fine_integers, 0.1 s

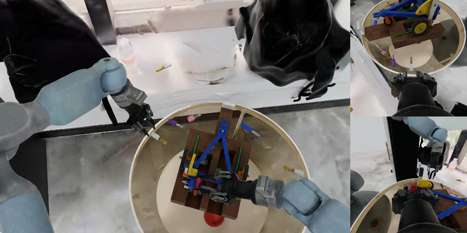R 374 45 196, -10 86 -50, 99 11 0, 36. L 508 268 80, -9 -41 -91, -98 19 1, 32. Camera 129 17 1232, 37 15 -92, 39 -92 0
37422,4459,19583,-14737,-16514,-8531,3596,50779,26778,8009,17651,-21448,3832,3239

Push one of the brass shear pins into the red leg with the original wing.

37413,4458,19599,-14729,-16510,-8530,3602,50691,26585,7312,17624,-21475,3826,3222
